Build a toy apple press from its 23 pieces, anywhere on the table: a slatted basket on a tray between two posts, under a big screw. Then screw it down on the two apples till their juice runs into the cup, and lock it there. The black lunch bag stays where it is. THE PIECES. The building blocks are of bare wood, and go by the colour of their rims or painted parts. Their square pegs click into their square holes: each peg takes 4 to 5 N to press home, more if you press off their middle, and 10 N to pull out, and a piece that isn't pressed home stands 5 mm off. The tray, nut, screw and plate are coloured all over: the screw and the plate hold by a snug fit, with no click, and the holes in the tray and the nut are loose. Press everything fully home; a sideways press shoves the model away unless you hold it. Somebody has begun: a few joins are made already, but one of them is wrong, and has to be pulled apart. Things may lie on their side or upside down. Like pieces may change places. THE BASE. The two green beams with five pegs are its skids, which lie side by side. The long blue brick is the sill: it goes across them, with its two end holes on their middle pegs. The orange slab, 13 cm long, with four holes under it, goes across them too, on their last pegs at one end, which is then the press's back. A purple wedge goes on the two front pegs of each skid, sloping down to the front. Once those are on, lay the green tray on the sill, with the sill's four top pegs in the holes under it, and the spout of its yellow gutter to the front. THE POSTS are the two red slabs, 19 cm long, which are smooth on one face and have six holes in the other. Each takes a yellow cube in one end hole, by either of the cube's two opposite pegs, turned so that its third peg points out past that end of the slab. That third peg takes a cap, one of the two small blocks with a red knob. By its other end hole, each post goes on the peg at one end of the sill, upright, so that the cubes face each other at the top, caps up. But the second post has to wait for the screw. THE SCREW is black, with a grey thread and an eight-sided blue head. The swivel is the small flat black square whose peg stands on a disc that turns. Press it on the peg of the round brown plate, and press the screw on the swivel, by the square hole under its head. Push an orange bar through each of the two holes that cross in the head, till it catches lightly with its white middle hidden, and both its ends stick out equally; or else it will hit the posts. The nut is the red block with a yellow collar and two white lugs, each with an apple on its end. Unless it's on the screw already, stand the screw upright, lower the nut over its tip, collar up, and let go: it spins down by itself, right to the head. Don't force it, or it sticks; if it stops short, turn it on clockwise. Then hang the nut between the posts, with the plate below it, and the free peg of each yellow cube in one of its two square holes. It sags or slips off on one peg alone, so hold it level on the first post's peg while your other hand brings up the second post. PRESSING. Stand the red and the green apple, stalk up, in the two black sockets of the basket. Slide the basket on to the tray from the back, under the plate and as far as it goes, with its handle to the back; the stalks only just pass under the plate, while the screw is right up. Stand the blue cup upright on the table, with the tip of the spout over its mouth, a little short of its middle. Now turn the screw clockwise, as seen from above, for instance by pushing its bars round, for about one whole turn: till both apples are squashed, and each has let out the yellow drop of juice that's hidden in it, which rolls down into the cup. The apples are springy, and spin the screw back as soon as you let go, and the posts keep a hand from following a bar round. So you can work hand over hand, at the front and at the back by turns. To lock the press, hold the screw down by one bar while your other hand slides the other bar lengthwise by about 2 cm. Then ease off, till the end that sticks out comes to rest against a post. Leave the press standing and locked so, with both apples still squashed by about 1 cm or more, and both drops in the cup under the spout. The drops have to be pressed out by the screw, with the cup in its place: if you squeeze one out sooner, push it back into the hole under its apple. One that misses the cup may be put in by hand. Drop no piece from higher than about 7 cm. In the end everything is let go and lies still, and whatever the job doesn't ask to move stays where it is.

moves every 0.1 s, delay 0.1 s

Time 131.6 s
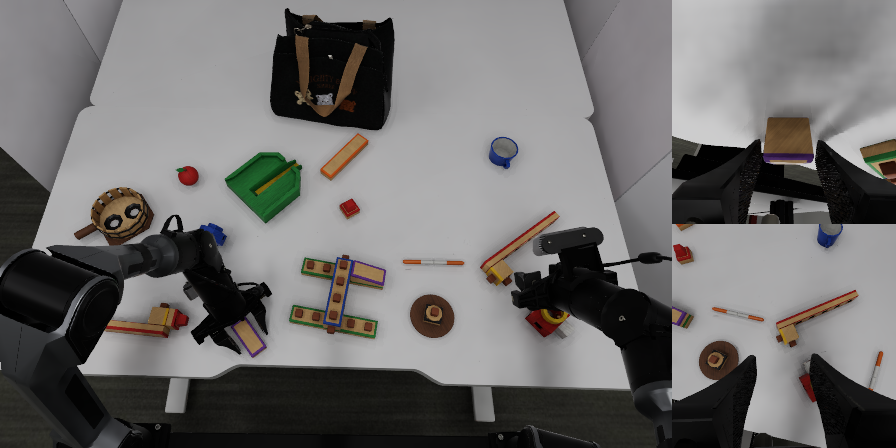C564 R579670313491583555598498520049 L464710296530587460581500559047

R500498501 L500502498
R500498501 L500502498
R500498501 L500502498
R500498501 L500502498500498500460
R500498501 L500502498500498501460
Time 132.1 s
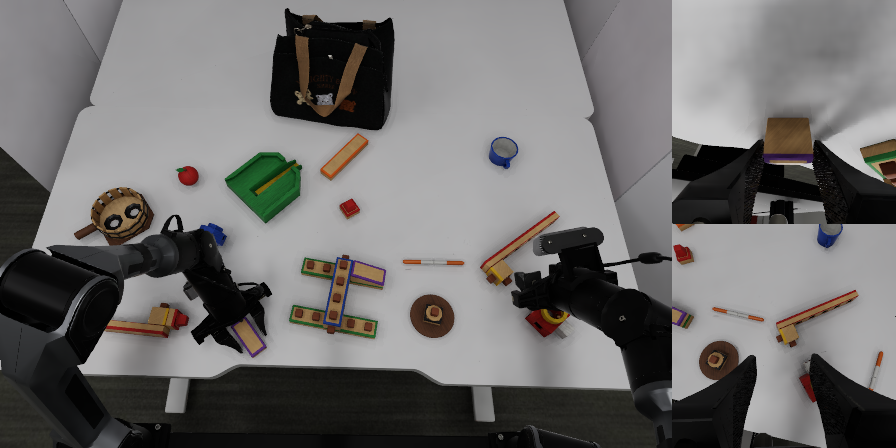C564 R579670313491583555598498520049 L464710296530587460581500559037

R500498501 L501502499500498500470
L501502499500498500470
L500502499500498500470
hold
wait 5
